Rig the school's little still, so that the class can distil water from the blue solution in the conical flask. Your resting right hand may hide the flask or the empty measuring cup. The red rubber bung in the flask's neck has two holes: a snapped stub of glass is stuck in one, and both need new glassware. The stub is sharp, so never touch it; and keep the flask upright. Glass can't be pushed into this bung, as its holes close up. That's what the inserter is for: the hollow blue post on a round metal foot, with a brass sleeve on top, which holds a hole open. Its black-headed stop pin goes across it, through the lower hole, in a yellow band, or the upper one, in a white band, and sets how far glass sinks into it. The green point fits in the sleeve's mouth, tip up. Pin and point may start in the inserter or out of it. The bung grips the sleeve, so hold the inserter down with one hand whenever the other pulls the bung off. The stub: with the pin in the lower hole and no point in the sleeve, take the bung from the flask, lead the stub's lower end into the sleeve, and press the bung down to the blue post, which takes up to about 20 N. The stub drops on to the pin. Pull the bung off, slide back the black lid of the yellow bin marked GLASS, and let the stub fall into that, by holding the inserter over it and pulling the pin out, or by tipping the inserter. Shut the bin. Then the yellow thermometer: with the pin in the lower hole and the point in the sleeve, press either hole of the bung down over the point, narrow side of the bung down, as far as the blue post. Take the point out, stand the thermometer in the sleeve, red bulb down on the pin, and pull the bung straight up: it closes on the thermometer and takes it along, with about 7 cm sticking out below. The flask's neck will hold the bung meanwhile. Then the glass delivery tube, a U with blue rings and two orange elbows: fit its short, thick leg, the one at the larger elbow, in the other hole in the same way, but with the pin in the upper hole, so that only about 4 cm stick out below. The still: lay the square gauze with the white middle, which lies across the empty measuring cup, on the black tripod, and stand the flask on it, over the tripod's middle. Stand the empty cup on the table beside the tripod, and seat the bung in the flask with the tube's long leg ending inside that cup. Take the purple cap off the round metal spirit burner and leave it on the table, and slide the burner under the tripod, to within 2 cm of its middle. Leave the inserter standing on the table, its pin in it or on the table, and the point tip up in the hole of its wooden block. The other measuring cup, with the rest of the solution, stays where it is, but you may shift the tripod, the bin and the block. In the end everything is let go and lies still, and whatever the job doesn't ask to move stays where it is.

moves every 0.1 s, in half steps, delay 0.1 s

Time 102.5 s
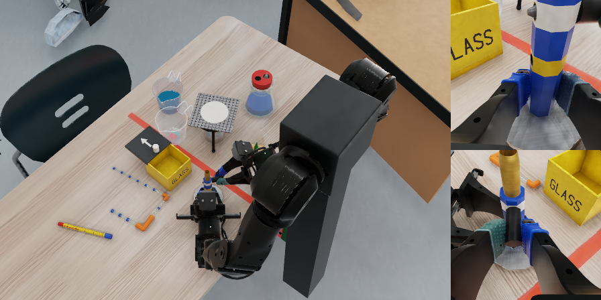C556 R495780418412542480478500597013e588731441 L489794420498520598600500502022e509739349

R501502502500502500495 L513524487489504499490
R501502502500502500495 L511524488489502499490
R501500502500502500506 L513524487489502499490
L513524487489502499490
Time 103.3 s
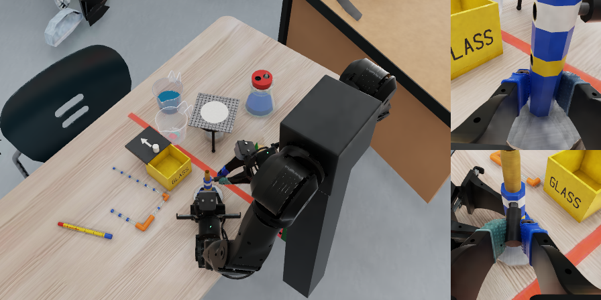C556 R498780419412542480477500597012e590730442 L489794420497519598600500503022e509739349

R532502510 L511524488487504497490
R532502510 L511524488489504499490
R538506508 L511524488489502499490
R545512505500500497500 L511524488489502499490
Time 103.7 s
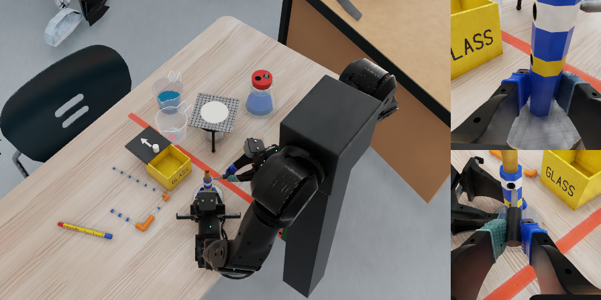C556 R504780421411542480478499598012e594728443 L489794420498520598600500502022e509739349

R531526500501500492500 L513524487489502499490
R515532496501502492500 L513524487489502499490
R505532493499502493500 L513524487489502499490
R504526492501500494500 L511522488487502497490
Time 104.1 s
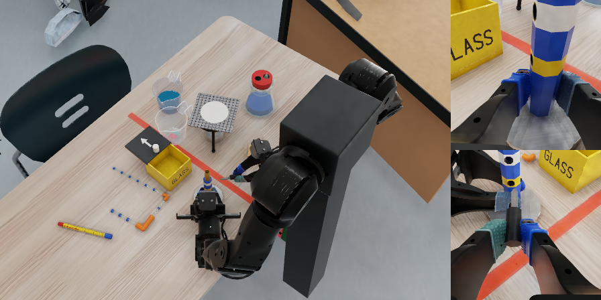C556 R507785422413545482480499598012e595727442 L489794420498519598600500502022e509739349

R500516490 L511524488487502497490
R494508489 L513524487490502498490
R488504492 L513524487490502498490
R487504493 L511524488489504499490
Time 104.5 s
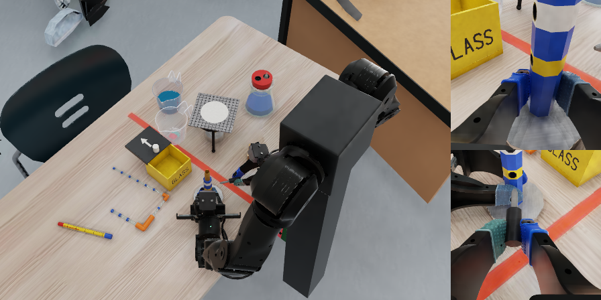C556 R506787421413547482480499598012e594729441 L489794420497520598600500503022e509739349

R488504492 L511524488489504499490
R494504492 L511522488489504499490
R499504493 L511522488489502499490
R502504493 L511524488489502499490
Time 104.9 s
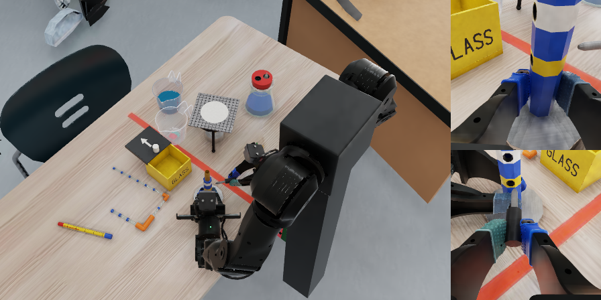C556 R504787421413546483480499598012e592730441 L489794420498520598600500502022e509739349

R503504495 L512524490490502498490
R502504493 L511524488490502498490
R502502496 L511524488489502499490
R503502495 L512524490489504499490
